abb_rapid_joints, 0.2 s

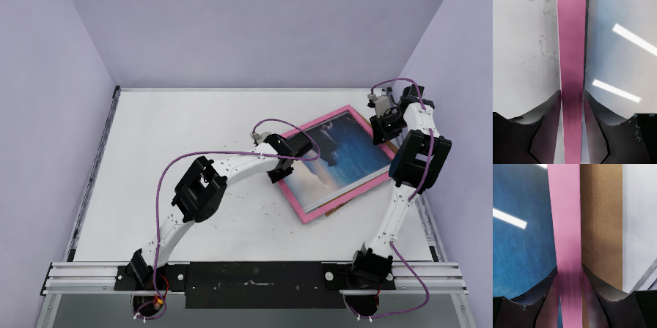R joints -21 137 116 -53 -19 -46, 483 -465 26, 36 20 -91, 46 -89 -1, 20. L joints -54 134 114 -56 -23 -80, 330 -81 34, 44 6 -90, 46 -87 17, 22. Camera -156 28 934, 51 0 -86, 0 -100 0
T_ROB_R: MoveAbsJ [-21.0,137.0,116.3,-53.0,-18.7,-46.2], vmax, fine, tool0;
T_ROB_R: g_MoveTo 20.3;
T_ROB_L: MoveAbsJ [-53.8,133.8,114.0,-55.9,-22.6,-80.2], vmax, fine, tool0;
T_ROB_L: g_MoveTo 21.6;

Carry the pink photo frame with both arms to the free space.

T_ROB_R: MoveAbsJ [-20.7,136.8,120.9,-58.2,-18.3,-45.4], vmax, fine, tool0;
T_ROB_R: g_MoveTo 0.0;
T_ROB_L: MoveAbsJ [-53.2,132.8,117.4,-60.2,-22.6,-79.0], vmax, fine, tool0;
T_ROB_L: g_MoveTo 0.0;
